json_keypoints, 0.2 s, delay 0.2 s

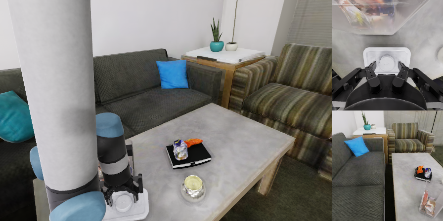R 472 22 59, 0 -1 -100, 77 -64 0, 68. Camera 309 -323 569, 65 59 -47, 66 -75 -2
{"arm": {"points": [471.7, 22.8, 178.9, 437.6, 50.0, 58.8, 505.5, -6.2, 59.1]}}

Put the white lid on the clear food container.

{"arm": {"points": [471.6, 24.0, 177.9, 450.1, 40.7, 57.8, 492.7, 5.7, 58.0]}}
